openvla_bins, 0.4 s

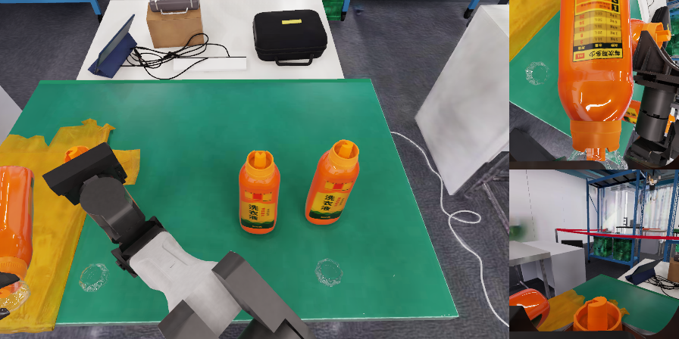R -329 -9 583, -66 -67 33, 74 -54 39, 49. L -348 180 422, 39 -14 91, 45 -83 -32, 63. Camera 715, 1 -58 -81

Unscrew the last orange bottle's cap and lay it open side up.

128 128 128 128 128 129 255 128 128 128 128 128 128 80
